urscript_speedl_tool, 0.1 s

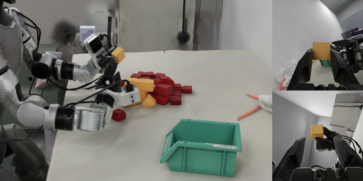R -60 367 1019, 21 -49 84, 13 87 47, 53. L -57 342 1063, 42 -44 -79, -67 43 -60, 31. Camera 516, 0 39 92, 100 0 0

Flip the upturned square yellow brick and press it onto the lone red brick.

speedl(in_tool([-0.006, -0.003, 0.060, -0.01, -0.03, -0.01]), a=5) # right
rq_move(93) # right
speedl(in_tool([0.000, 0.000, 0.000, 0.00, 0.00, 0.00]), a=5) # left
rq_move(255) # left
